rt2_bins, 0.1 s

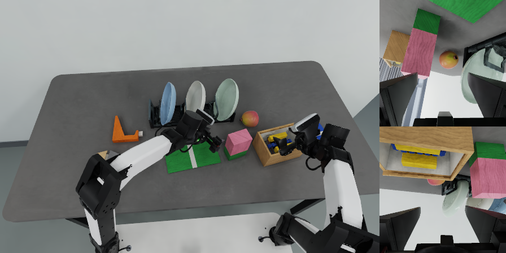R 312 -340 186, 75 32 -58, -39 92 0, 73. L 350 -94 149, 36 -69 -63, 82 56 -15, 73. Camera -85 25 878, 55 -3 -83, -6 -100 -1

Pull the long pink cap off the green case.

0 128 128 128 128 128 128 44 123 118 126 129 122 115 43
